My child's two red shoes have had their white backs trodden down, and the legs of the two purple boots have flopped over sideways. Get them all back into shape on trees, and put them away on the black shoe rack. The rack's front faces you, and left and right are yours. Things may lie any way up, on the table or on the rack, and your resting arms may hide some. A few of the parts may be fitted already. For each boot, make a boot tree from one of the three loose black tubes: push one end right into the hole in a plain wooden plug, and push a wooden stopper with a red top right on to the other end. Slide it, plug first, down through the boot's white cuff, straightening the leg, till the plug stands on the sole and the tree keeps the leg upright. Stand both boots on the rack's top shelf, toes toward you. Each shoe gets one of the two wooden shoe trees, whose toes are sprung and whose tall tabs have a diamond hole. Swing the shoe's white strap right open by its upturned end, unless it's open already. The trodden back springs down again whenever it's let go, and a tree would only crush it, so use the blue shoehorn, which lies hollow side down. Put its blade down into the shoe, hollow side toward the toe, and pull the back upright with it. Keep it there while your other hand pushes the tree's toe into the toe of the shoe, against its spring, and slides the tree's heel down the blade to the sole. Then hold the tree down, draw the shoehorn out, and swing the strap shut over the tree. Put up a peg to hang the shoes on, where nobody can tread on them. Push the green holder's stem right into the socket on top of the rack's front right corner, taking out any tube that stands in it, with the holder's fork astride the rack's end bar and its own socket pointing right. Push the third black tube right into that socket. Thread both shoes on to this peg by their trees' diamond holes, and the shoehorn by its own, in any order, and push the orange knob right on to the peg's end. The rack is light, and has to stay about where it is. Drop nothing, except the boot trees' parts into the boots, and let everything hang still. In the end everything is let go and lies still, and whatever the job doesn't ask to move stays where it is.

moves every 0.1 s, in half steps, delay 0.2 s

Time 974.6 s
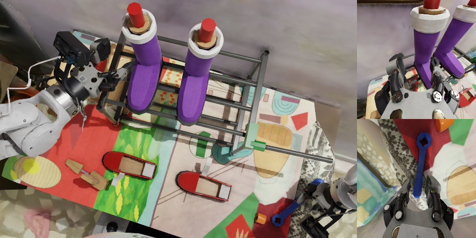C578 R599731234481597483431499573037e594595227 L468660320565519574576492435062e365606245

R489496487511502490500 L459534491492494503500
R493498486515504484500 L449540489492492503500
R484496478516504486500 L440550486491492503500
R488496485510502492500 L459534491494496502500
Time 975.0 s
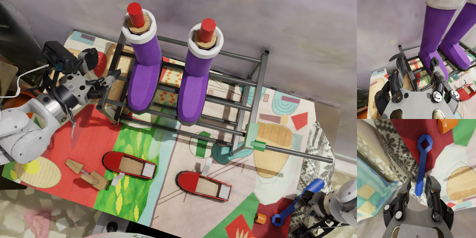C578 R597731231490599493433499574037e595590224 L459667317562523575578490439062e363606240

R487498488509502490500 L457534492494494502500
R491500493515504484500 L449540489492494501500
R482498485515504484500 L437550484490492502500
R486498490509502490500 L456534490494494502500
